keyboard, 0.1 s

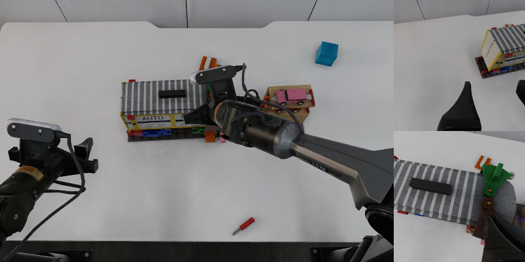R 38 660 338, -15 81 56, 96 0 26, 7. L -260 611 230, 13 65 75, 99 -1 -16, 63. Camera 845, -1 92 38, 100 1 0

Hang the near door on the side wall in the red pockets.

R> z12 L> a4 f8 w8 k3 q3 l2 x43
